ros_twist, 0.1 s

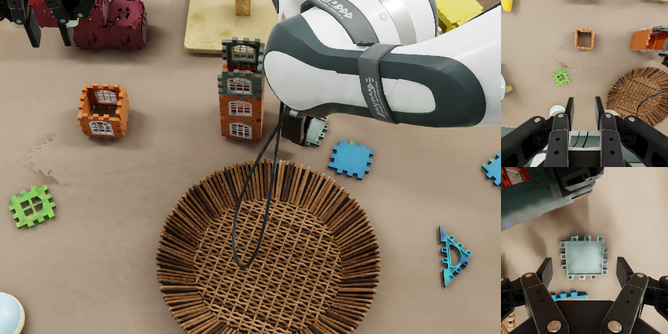R 564 -56 23, -1 0 -100, 91 -41 -1, 72. L 477 221 294, 0 -1 -100, 6 -100 1, 29. Camera -7 2 867, 50 2 -86, 4 -100 0

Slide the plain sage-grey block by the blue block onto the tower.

right_twist: {linear: {x: -0.001, y: -0.001, z: -0.016}, angular: {x: 0.00, y: 0.00, z: 0.00}}
right_gripper: {position: 0.072}
left_twist: {linear: {x: 0.000, y: 0.000, z: 0.000}, angular: {x: 0.00, y: 0.00, z: 0.00}}
left_gripper: {position: 0.030}
